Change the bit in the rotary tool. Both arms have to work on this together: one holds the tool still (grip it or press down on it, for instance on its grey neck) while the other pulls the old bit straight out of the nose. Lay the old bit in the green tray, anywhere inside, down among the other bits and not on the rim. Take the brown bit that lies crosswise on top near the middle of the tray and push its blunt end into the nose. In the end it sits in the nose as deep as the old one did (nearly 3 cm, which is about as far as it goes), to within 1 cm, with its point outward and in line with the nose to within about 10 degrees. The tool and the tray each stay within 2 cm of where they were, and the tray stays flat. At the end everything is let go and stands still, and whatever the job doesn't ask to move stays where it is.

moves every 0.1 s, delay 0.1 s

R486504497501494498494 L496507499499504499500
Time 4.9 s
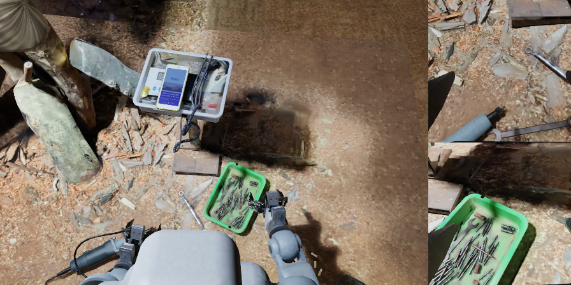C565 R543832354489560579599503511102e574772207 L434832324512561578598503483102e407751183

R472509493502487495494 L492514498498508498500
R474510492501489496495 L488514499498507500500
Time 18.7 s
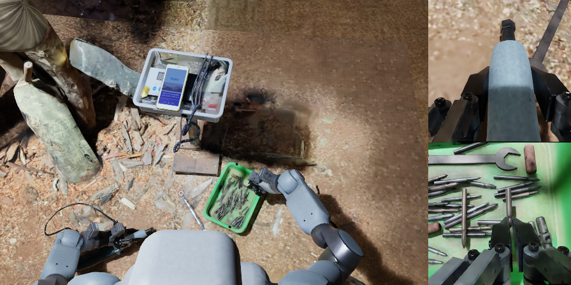C565 R532882371454586522544501590005e586769280 L419884319576562520544474414038e380770248

R503509498
R503509498
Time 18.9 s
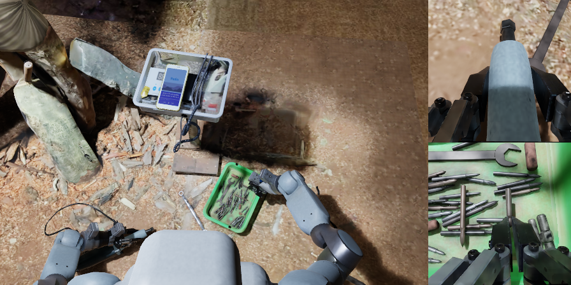C565 R532883371454586522544501590005e586769280 L419884319576562520544474414038e380770248

R502505498
R501502500
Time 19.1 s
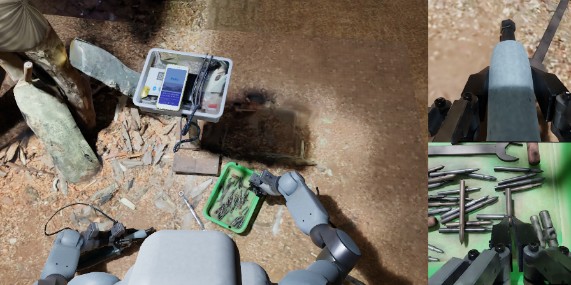C565 R533885371454586522544501590005e585770281 L419884319576562520544474414038e380770248

hold
hold
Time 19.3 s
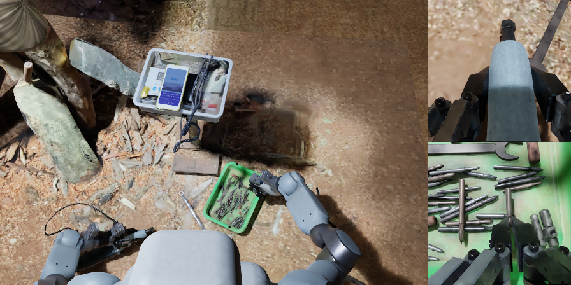C565 R533885371454586522544501590005e585770281 L419884319576562520544474414038e380770248

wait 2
R500500500500500499515
R500500500500500499515
R499500500500500500512
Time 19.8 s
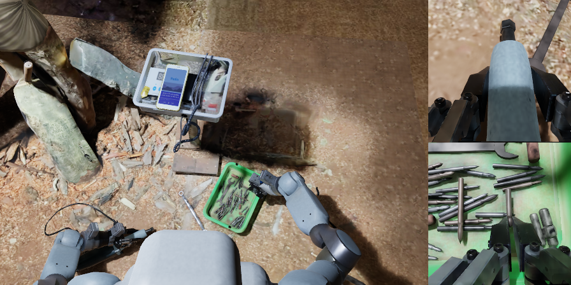C565 R533885371455587522544500590010e585770281 L419884319576562520544474414038e380770248

hold
hold
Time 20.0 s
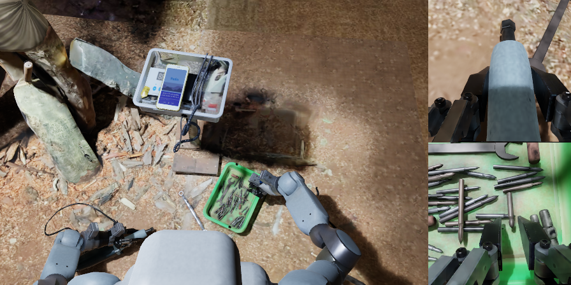C565 R533885371455587522544500590018e585770281 L419884319576562520544474414038e380770248

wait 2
R499491496
R498483493
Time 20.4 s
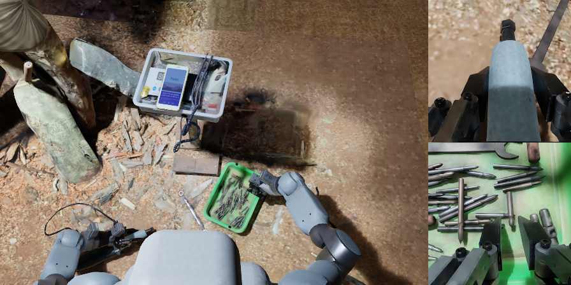C565 R533885371455587522544500590018e585770281 L419884319576562520544474414038e380770248

R496487487
R494495483
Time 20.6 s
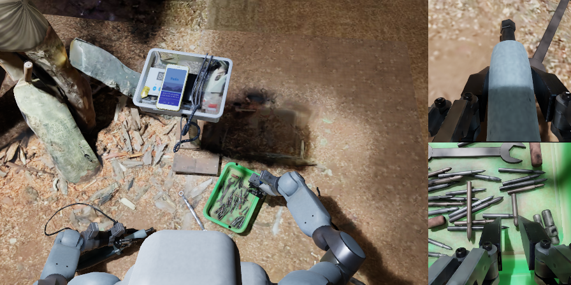C565 R533882369455587522544500590018e588769278 L419884319576562520544474414038e380770248

R494501481
R498501489
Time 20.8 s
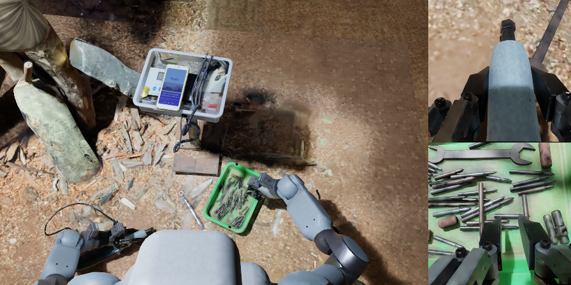C565 R531881366455587522544500590018e589769276 L419884319576562520544474414038e380770248

R499500493
R500499493
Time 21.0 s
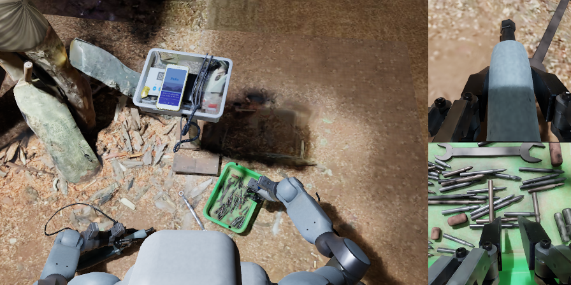C565 R530881364455587522544500590018e590769274 L419884319576562520544474414038e380770248

R500500491
R499501492
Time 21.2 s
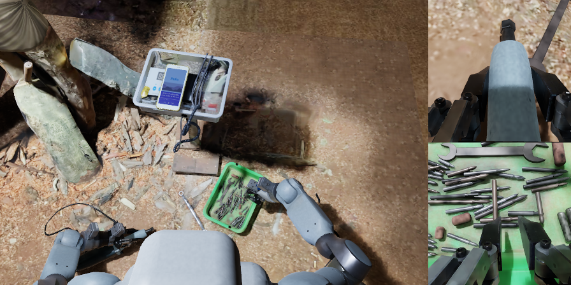C565 R530881362455587522544500590018e591769273 L419884319576562520544474414038e380770248

R499500493
R499500492
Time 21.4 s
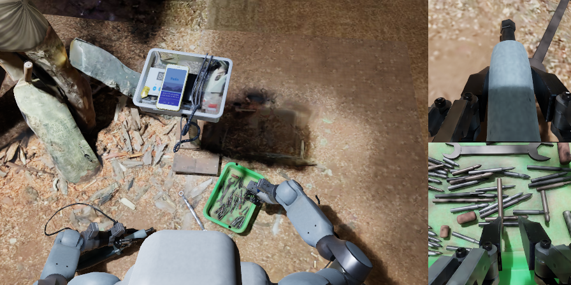C565 R530881361455587522544500590018e591769272 L419884319576562520544474414038e380770248

R501500494
R501501496
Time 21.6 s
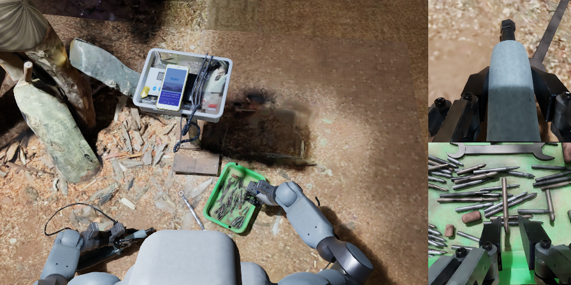C565 R529881360455587522544500590018e592769271 L419884319576562520544474414038e380770248

hold
hold
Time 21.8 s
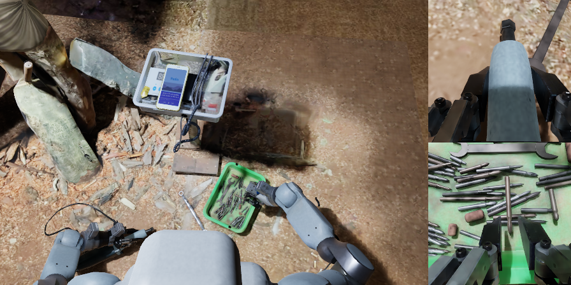C565 R529882359455587522544500590018e592769270 L419884319576562520544474414038e380770248

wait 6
R499503501501499500500
R497506502
